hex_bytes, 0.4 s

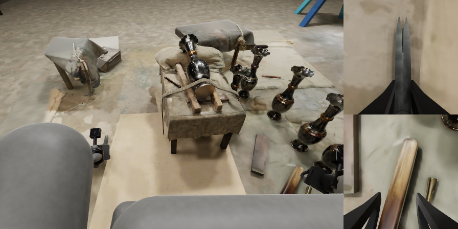R 517 629 268, 8 85 53, 85 22 -49, 44. L -332 716 444, -7 77 63, 99 0 12, 18. Base. Camera 733, 0 72 69, 100 0 0

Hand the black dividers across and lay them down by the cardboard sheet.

6ECAA99A94A983B8A97FA7C77FD82E8048097EB925800800800
